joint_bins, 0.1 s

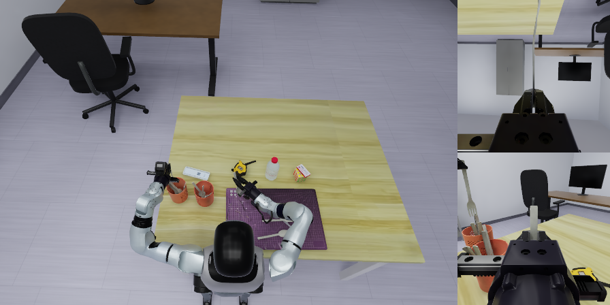R joints -88 -42 126 -1 -82 49 9, 369 25 196, 63 78 -1, 78 -63 1, 9. L joints -33 78 12 -6 -95 63 20, 350 300 291, 94 -2 -34, 1 100 -2, 2. Camera -184 20 1184, 57 4 -82, 9 -100 1

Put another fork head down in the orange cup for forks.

128 128 128 128 128 128 128 21 146 120 122 124 144 108 121 0
